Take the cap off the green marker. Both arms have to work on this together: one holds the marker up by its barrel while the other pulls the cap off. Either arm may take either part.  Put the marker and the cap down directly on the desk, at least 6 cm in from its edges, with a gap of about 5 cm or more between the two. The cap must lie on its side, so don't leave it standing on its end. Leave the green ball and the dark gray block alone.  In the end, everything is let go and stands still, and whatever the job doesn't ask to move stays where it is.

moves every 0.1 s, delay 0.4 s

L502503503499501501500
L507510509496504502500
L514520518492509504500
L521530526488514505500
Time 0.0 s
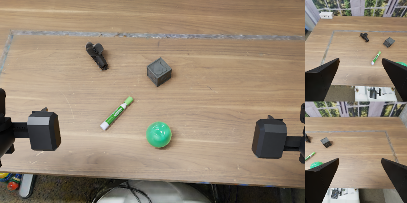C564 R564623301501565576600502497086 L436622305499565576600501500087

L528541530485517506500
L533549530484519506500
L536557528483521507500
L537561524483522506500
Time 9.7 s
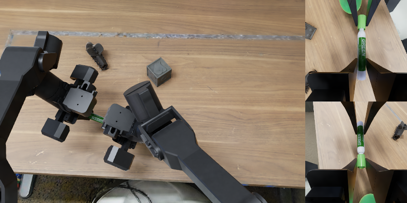C564 R475669315439572533536488593013 L458669324540592499463516409014

R504500497
R503501498
R503501498
R503500497
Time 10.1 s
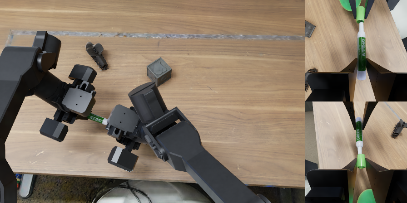C564 R477669315440572534536488592013 L457669324538592500463516408014

R504500497
R504500497
R504501497
R503501498
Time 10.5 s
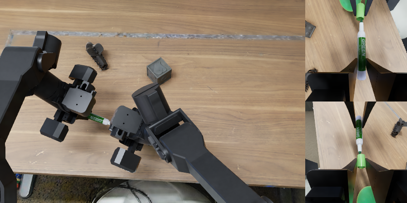C564 R479669314440572533536488592013 L457669324538592500463516408014

R502501499
hold
hold
hold
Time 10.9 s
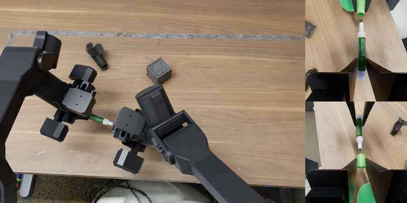C564 R480669314440572533536488592013 L457669324538592500463516408014

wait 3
R497502503500501500490 L495502499499498500490
R495503507499502501490 L489503498498496500490
R493504509498502501490 L487505497497496500490
R493504509498502501490 L487504497498495500490
R493504509498502501490 L488504497498495500490
R493506509498503501490 L487504497498495501490
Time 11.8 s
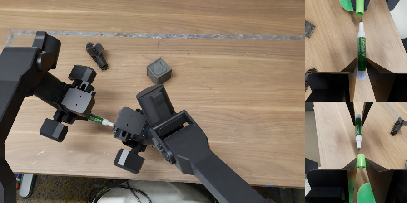C564 R479670315440572534537488592013 L455670324538592500465514407014

R493506509498503501490 L488504497498496501490
R493505509498502501490 L488505497497496501490
R493505510498502501490 L488505498498496500490
R494506509498502501490 L487505498498495500490
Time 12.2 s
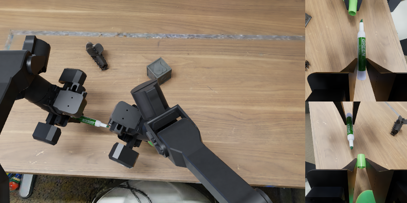C564 R477672318440572534540491591013 L450672323538592499471511405014

R493506509498502501490 L488506497498495501490
R494507509498503501490 L488505497498495501490
R494506508498503501490 L488506497497496501490
R494507508498502501490 L488506497497496500490
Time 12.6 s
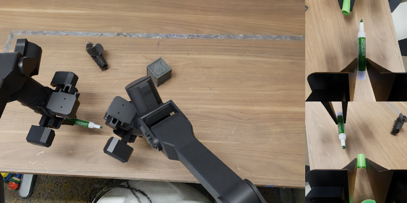C564 R474674322440572534543494590013 L445674321538593499476508403014

R494508508498502501490 L488506497498495500490
R494508508497502501490 L488507497498495501490
R494508508497503501490 L489508498498495501490
R494507508498503501490 L489508498498495501490
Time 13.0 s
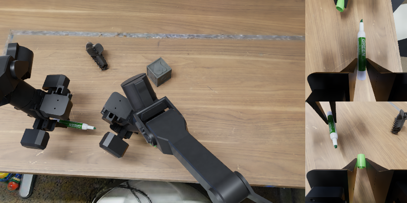C564 R471677325440573534546497589013 L440676320537593498482505402014

R495509507498502501490 L489509497498496500490
R495510507498502502490 L490510498498496500490
R496511506498502501490 L491511498497495500490
R496510505498502501490 L493511498497495501490
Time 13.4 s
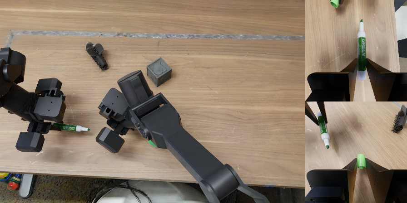C564 R469680328440573533549501587013 L436679319536593498489502401014

R498511504 L494512498498497501490
R498512504 L495512499
R499510502 L497509500
R499506501 L499506500
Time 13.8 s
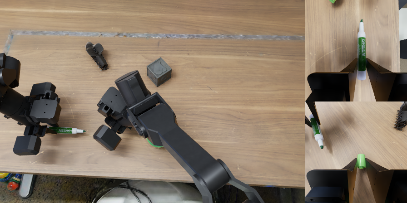C564 R467684330440573533551504586013 L432683318536593497495498400014

R500503500500500500518 L500503500500500500517
R500502500500500500518 L500502500500500500517
R500500500500500500525 L500500500500500500524
R500499500500500500506 L500500500500500500506
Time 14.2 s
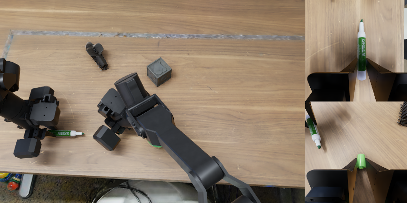C564 R467687331440573533552504585013 L430686318535593497497498400014

R502495499500500500508 L499495500500500500508
R503492498 L499491500
R504489497 L498487501
R505487498 L497486500
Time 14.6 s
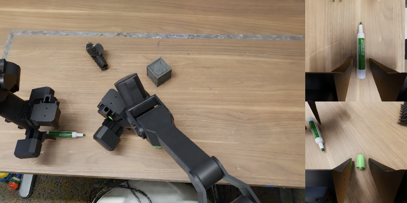C564 R467688331440573533552504585038 L431686318535593497497498400038

R505487498 L497485501
R505487497 L498485500
R505486497 L497484501
R505487497 L497485500
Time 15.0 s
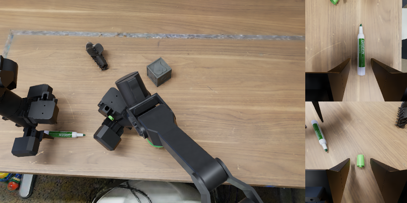C564 R468684330440573533552504585041 L430682318535593497497498400041

R503492498 L498491501
R501498499 L500497500
R500501500
hold
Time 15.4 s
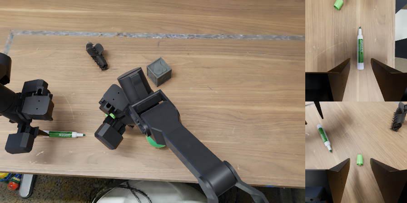C564 R470678329440573533552504585041 L429676318535593497497498400041

hold
hold
hold
hold
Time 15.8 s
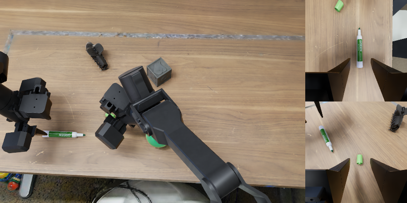C564 R470677329440573533552504585041 L429675318536593497497498400041

hold
hold
hold
hold
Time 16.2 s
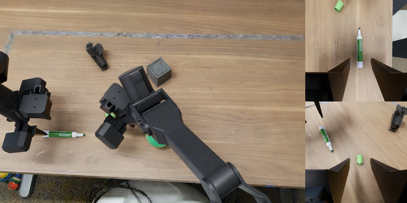C564 R470677329440573533552504585041 L429675318535593497497498400041

hold
hold
hold
hold
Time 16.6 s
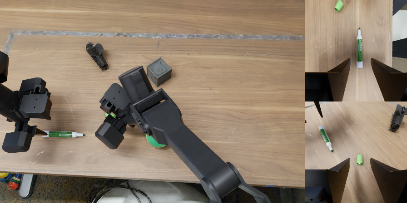C564 R470677329440573533552504585041 L429675318535593497497498400041

done
